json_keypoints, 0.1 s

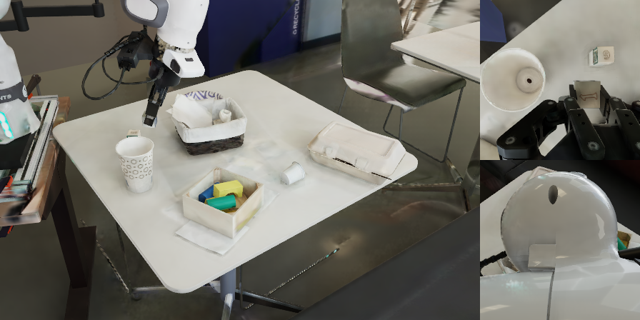R 384 -179 139, -35 11 -93, 23 97 3, 30. Camera 428 -1177 684, 15 81 -57, 99 -17 1
{"arm": {"points": [425.6, -192.1, 251.2, 378.2, -203.6, 138.8, 389.7, -154.9, 140.1]}}

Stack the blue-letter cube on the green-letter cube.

{"arm": {"points": [395.6, -158.1, 260.0, 353.1, -158.3, 147.3, 357.7, -138.8, 147.3]}}
